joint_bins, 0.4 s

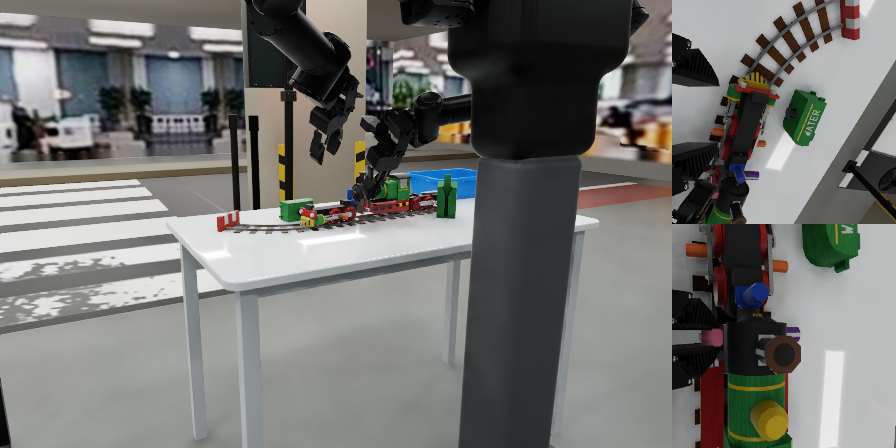R joints 123 -167 -95 -80 -109 17 -67, 512 52 91, 53 3 -85, 7 -100 1, 14. L joints 100 92 69 -139 124 -9 41, 419 251 225, 64 -19 -74, 25 -87 43, 46. Camera -729 828 344, 86 -46 -23, -47 -88 0

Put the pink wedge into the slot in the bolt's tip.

128 126 128 132 127 130 129 24 128 128 128 128 128 128 128 120
